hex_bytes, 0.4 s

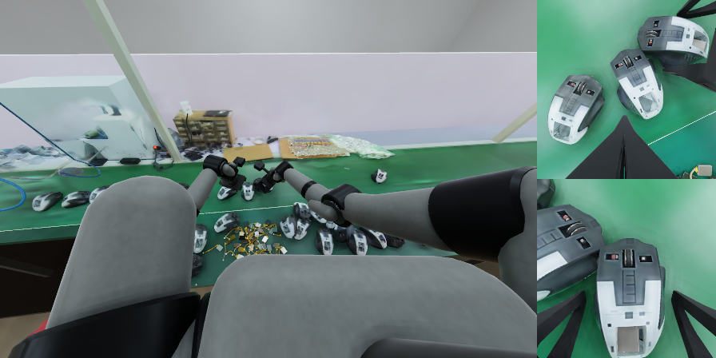R -23 614 556, -45 83 31, 56 0 83, 89. L -139 542 481, 16 89 42, 94 0 -35, 0. Base. Camera 637, 1 72 70, 100 -1 0

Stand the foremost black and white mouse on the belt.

81D8097F77F98097FB00B8007E7800819802801FFF800800800
